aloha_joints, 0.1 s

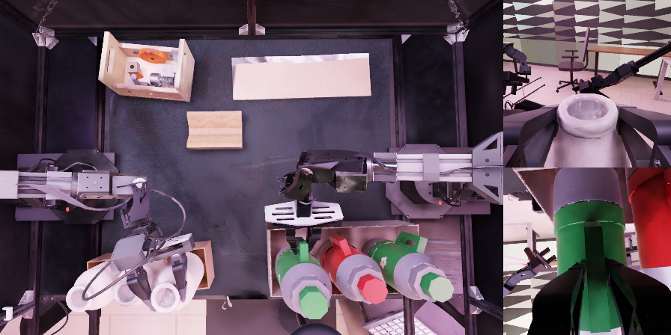R joints -2 6 15 50 80 72, -144 -104 196, -77 -3 -64, 2 -100 2, 14. L joints -2 -11 44 84 -75 -60, -220 160 278, -96 -27 -1, -27 96 3, 48. Camera -13 -3 857, 7 0 -100, -2 -100 0
[-0.037, -0.186, 0.770, 1.460, -1.306, -1.041, 0.83, -0.036, 0.107, 0.259, 0.880, 1.397, 1.256, 0.25]

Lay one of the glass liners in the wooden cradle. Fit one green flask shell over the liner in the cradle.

[-0.034, -0.303, 0.644, 1.506, -1.265, -1.262, 0.05, -0.033, 0.040, 0.090, 0.848, 1.531, 1.396, 0.00]
